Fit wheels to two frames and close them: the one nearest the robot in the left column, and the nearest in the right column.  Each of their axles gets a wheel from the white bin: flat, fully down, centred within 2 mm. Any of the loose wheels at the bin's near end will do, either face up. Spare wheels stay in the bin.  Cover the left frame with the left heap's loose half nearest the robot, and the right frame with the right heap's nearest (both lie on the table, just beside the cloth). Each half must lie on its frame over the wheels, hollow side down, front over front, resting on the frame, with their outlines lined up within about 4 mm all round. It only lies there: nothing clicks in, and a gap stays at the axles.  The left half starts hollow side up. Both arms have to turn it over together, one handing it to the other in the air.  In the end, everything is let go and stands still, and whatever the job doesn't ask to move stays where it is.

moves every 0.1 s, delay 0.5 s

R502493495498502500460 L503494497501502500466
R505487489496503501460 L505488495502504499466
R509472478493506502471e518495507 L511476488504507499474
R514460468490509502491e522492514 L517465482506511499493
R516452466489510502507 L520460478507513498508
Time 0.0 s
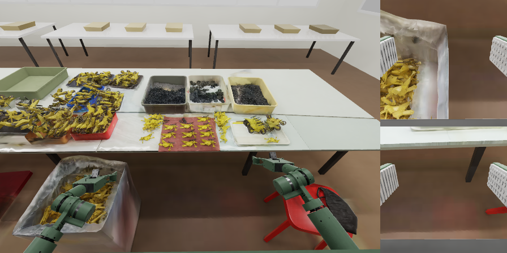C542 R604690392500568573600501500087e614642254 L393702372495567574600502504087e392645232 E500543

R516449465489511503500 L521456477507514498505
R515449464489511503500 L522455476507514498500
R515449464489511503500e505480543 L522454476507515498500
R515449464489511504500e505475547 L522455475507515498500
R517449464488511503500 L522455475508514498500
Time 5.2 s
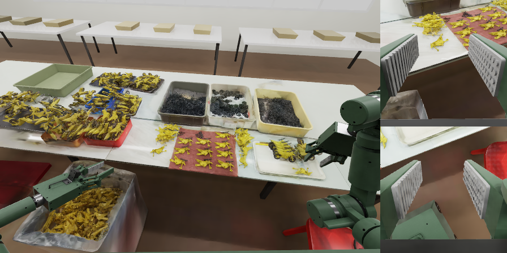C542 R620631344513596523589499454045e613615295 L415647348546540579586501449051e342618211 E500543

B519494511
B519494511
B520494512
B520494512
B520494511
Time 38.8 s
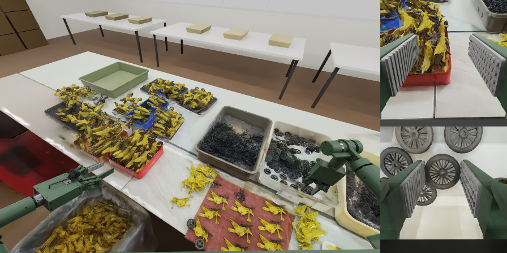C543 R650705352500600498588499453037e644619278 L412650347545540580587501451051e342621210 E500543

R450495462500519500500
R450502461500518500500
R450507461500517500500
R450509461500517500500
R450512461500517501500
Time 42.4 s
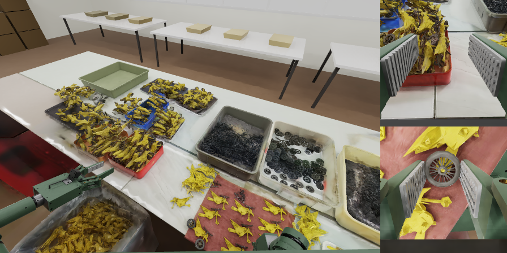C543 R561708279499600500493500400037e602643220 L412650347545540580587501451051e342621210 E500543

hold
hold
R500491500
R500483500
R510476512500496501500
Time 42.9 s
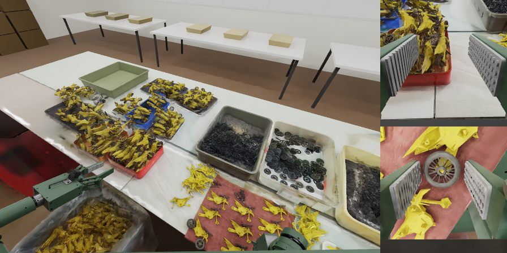C543 R562708279500600500493499400046e602643220 L412650347545540580587501451051e342621210 E500543

R522470523500491501500
R534477536501487500500
R541486543501484499500
R544488545500484499500
R544488546500484500500
R545488546501484500500e525493538
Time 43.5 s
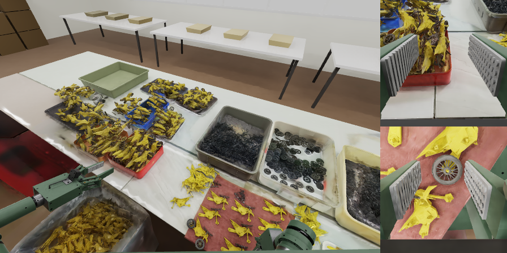C543 R565700281499600499498499400046e602644226 L412650347545540580587501451051e342621210 E500543

R546489545501484499500e525490536
R544489544500484499500
R545488545500484499500
R545488545500484500500
R546488545500484500500
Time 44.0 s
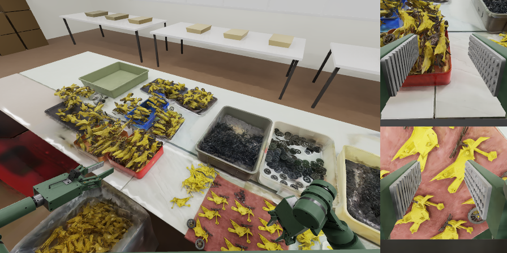C543 R586692304499600499528499404046e614643248 L412650347545540580587501451051e342621210 E500543

R546487544500484499500
R545487544500484499500
R545488544500484500500
R545488544500484500500
R540506539500486499500
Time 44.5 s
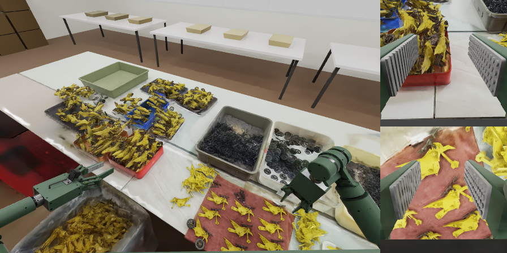C543 R609687328500600499557499418046e628634267 L412650347545540580587501451051e342621210 E500543

R536524534500487499500
R520541517500493500500
R506551504
R501540497
R500524497
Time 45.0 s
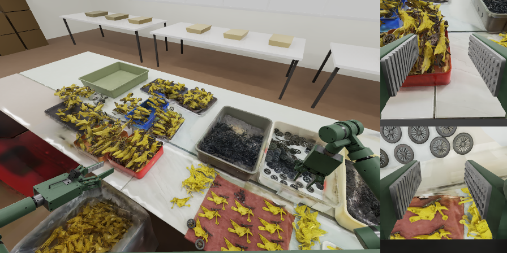C543 R632682353500600499580499440046e638620282 L412650347545540580587501451051e342621210 E500543

R500511499
R500503499
hold
hold
hold
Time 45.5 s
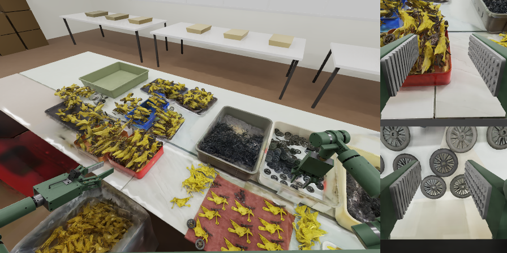C543 R639703360500600500585500447046e636619285 L412650347545540580587501451051e342621210 E500543

hold
R501506500499503499500
R502512500499505499500
R501512500500504500500
R500511500
R500510500
R500508500
R500504500
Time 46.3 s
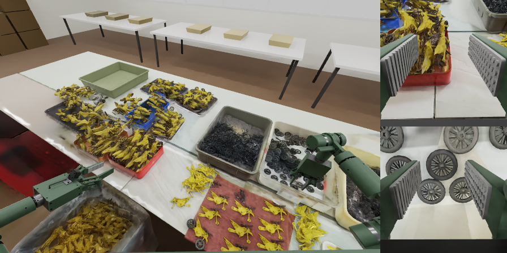C543 R639705359501600499583498445046e635619285 L412650347545540580587501451051e342621210 E500543

hold
hold
hold
R500500500500500500495
R500500500500500500495
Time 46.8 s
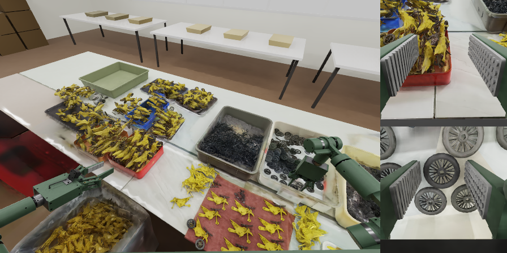C543 R639710360501600499582498443046e634620285 L412650347545540580587501451051e342621210 E500543

R500500500500500500495
R501500499500500500495
R501500499500500500495
R500500499500500500495
R500501499499501500495
R501501499499501500495
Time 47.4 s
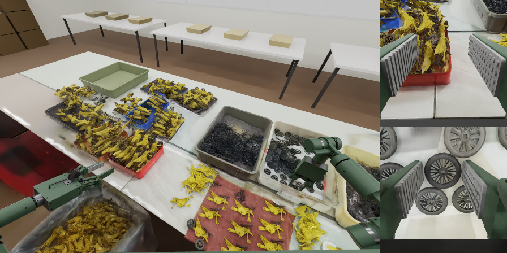C543 R639710360501600499582499443042e634620285 L412650347545540580587501451051e342621210 E500543

R501500500500500500495
R501491500500500500507
R500481499
R500463501
R500448501
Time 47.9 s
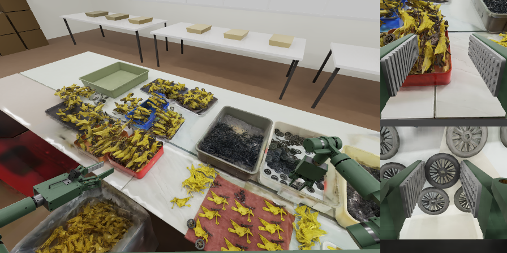C543 R639710360501600498582498443037e634620286 L412650347545540580587501451051e342621210 E500543

R495443494
R490443486
R479463470501496500500
R469481456501493500500
R465495449500493500500
